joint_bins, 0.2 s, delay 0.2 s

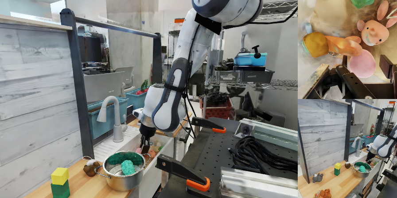R joints -26 75 5 -91 -30 182 -32, 615 -170 -66, 27 -2 -96, -56 81 -18, 56. Camera 209 417 382, 51 -82 -25, -85 -53 0

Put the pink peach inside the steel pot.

129 128 127 127 129 129 128 38
